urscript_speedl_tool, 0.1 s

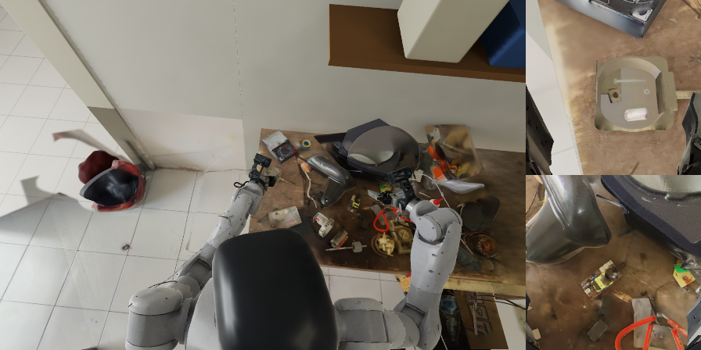R 462 924 417, -31 56 77, 93 1 36, 126. L 41 1086 556, 34 51 79, 92 0 -39, 105. Camera 1152, 2 90 44, 100 -2 0

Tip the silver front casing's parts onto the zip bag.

speedl(in_tool([0.000, 0.000, 0.000, 0.00, 0.00, 0.00]), a=5) # right
rq_move(0) # right
speedl(in_tool([-0.007, 0.005, 0.005, 0.00, 0.00, 0.00]), a=5) # left
rq_move(44) # left
